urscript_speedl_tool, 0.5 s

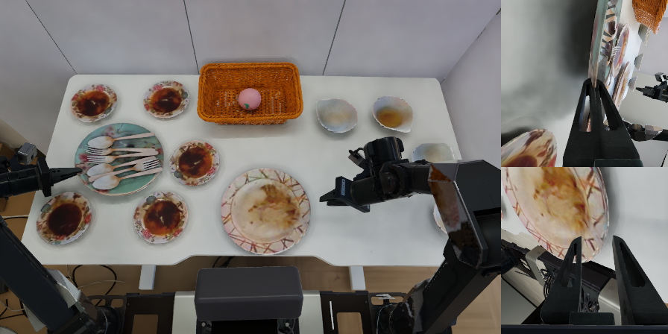R 190 771 273, -61 79 8, 78 61 -13, 27. L -453 799 363, 78 45 44, 39 -89 22, 2. Camera 856, 0 90 43, 100 0 0

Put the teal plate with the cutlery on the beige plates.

speedl(in_tool([0.114, -0.026, -0.087, -0.09, 0.32, 0.44]), a=5) # right
rq_move(182) # right
speedl(in_tool([-0.047, 0.079, 0.027, -0.30, -0.15, 0.06]), a=5) # left
rq_move(255) # left
